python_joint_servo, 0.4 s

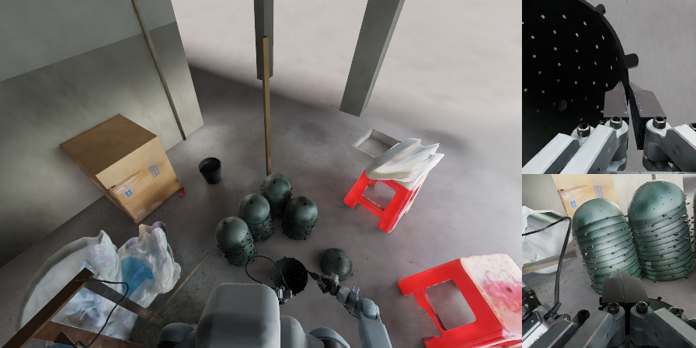R joints -88 48 35 83 47 14 -64, 365 -257 300, 57 81 -10, 78 -58 -23, 0. L joints 58 -78 22 -86 27 26 35, 309 -177 98, 21 -62 -76, -98 -8 -20, 5. Camera -42 -58 1530, 66 4 -75, 3 -100 -3
right.servo_j([-1.535, 0.830, 0.606, 1.457, 0.819, 0.243, -1.115])
right.gripper.move(0.000)
left.servo_j([1.013, -1.364, 0.378, -1.495, 0.475, 0.447, 0.611])
left.gripper.move(0.005)

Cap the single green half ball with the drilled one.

left.servo_j([1.016, -1.338, 0.305, -1.557, 0.357, 0.443, 0.699])
left.gripper.move(0.000)
